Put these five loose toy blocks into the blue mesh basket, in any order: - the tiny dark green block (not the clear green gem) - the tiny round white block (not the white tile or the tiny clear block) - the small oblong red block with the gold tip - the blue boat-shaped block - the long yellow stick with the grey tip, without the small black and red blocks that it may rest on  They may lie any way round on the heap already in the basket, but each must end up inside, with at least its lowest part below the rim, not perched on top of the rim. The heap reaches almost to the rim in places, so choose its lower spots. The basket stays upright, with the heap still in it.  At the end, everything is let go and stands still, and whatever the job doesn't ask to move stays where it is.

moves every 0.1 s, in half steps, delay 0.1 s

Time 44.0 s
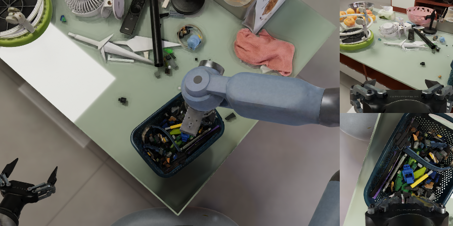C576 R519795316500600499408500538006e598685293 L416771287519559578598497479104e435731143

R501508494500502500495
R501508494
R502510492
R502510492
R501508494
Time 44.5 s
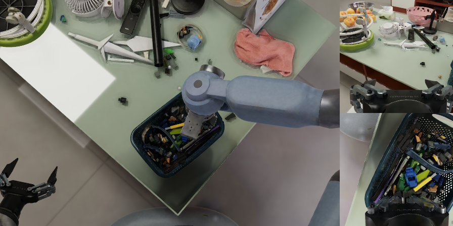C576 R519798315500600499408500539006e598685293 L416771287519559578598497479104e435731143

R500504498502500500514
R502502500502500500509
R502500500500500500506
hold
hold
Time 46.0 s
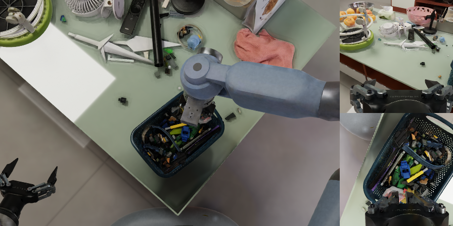C576 R517788322499600496405501531017e596681294 L416771287519559578598497479104e435731143

R479480588502490500500
R482494578500492500500
R490496551
R489518545500496500500
R487538546498490501500e453512518
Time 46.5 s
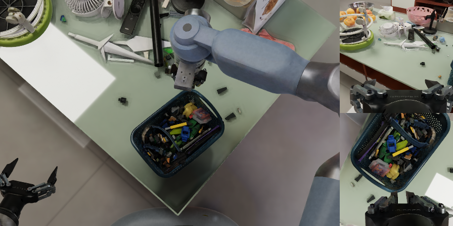C576 R512784340499600496403500523019e585680299 L416771287519559578598497479104e435731143

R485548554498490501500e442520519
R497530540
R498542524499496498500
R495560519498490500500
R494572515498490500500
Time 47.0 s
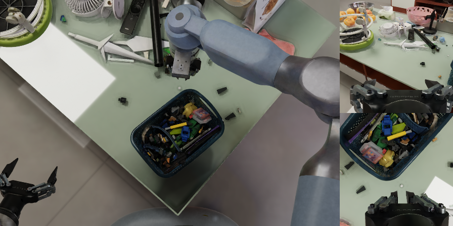C576 R509794349499600494401500515019e576685302 L416771287519559578598497479104e435731143

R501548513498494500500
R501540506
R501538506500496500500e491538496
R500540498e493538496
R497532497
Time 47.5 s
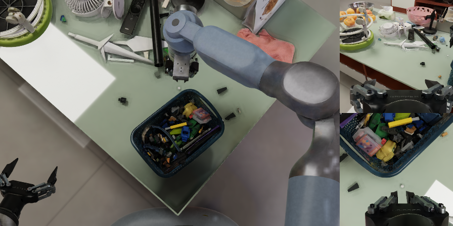C576 R509806351500600493400500509019e571693302 L416771287519559578598497479104e435731143

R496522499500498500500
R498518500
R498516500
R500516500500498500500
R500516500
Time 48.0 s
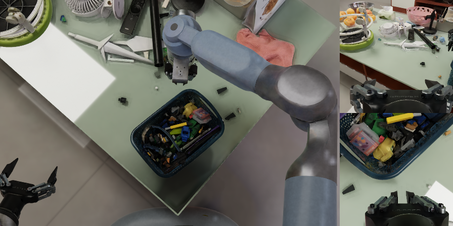C576 R508811351499600493400500508019e569697302 L416771287519559578598497479104e435731143

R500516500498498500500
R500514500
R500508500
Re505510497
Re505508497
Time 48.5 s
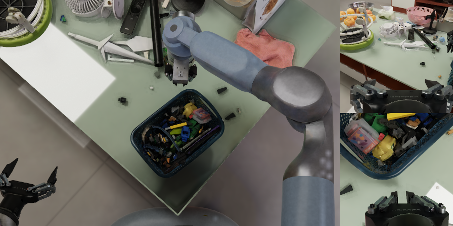C576 R508814351500600492400500507019e567699302 L416771287519559578598497479104e435731143

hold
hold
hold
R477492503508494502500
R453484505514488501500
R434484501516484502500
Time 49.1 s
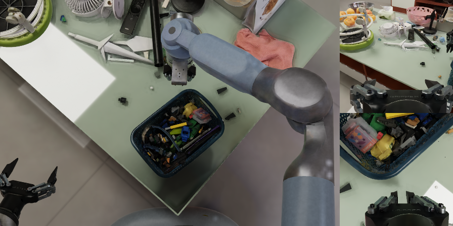C576 R506814352500600496400500505019e567699302 L416771287519559578598497479104e435731143

R434492499516486502500
R448496496513488499500
R458500494510490500500
R466504498508492500500e490518498
R476506496506494499500e495522497
